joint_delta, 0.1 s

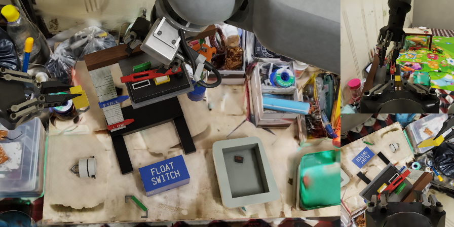R joints 58 59 -79 98 19 0 -65, 488 -2 444, 15 28 -95, 45 84 32, 52. L joints -7 -7 41 -115 -68 15 44, 422 111 476, 25 -87 -42, -96 -28 0, 12. Camera 121 -30 1148, 36 -2 -93, -4 -100 0

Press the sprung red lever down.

R493505497501496497506499 L500500500500500500500488
